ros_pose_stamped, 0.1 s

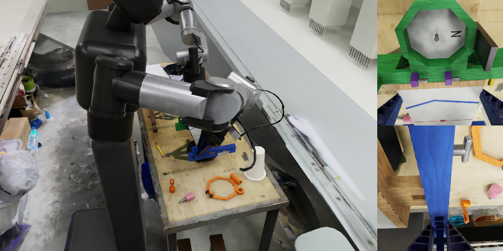R 249 -122 102, -48 -11 -87, 16 -99 4, 16. L 276 45 99, 5 -29 -96, 99 16 1, 92. Camera 113 -981 905, 9 78 -62, 99 -12 0
right_pose: {position: {x: 0.2494, y: -0.1219, z: 0.1022}, orientation: {x: 0.964, y: 0.072, z: -0.252, w: 0.039}}
right_gripper: {position: 0.0158}
left_pose: {position: {x: 0.2756, y: 0.0446, z: 0.0989}, orientation: {x: 0.641, y: 0.753, z: -0.093, w: 0.113}}
left_gripper: {position: 0.0921}

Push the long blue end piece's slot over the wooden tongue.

right_pose: {position: {x: 0.2480, y: -0.1156, z: 0.1022}, orientation: {x: 0.964, y: 0.072, z: -0.252, w: 0.037}}
right_gripper: {position: 0.0000}
left_pose: {position: {x: 0.2756, y: 0.0446, z: 0.0989}, orientation: {x: 0.641, y: 0.753, z: -0.094, w: 0.113}}
left_gripper: {position: 0.0516}
